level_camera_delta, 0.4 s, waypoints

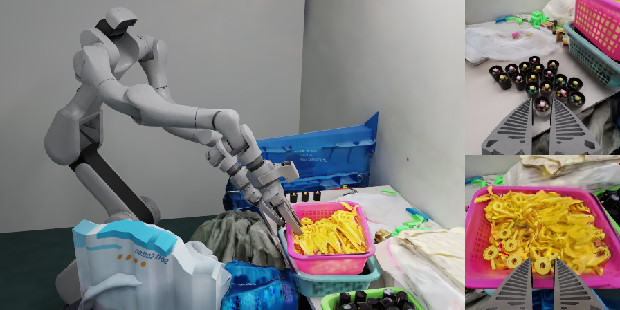R 203 752 1407, 54 84 -4, -8 0 -100, 42. L 178 873 1702, 68 71 -18, -26 0 -97, 35. Camera 907, 0 34 94, 100 0 0

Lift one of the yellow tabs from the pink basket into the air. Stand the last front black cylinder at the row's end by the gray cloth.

R501500500500500500480 L499500500500501499483
